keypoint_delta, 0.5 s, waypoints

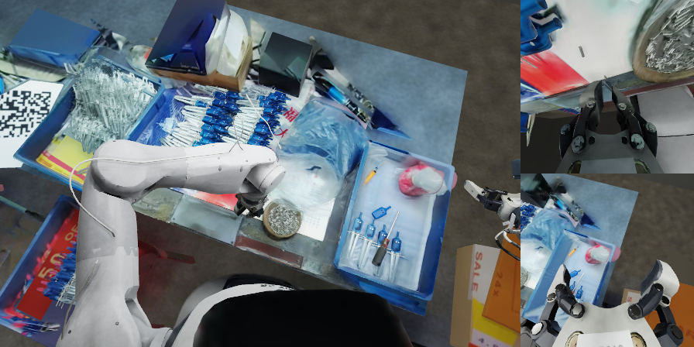R 537 734 246, 1 58 82, 100 0 -2, 126. L -40 972 229, -17 97 -20, 75 -1 -66, 13. Camera 1001, 0 94 34, 100 0 0

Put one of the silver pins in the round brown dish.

R500500500 L507519507492500506500499501
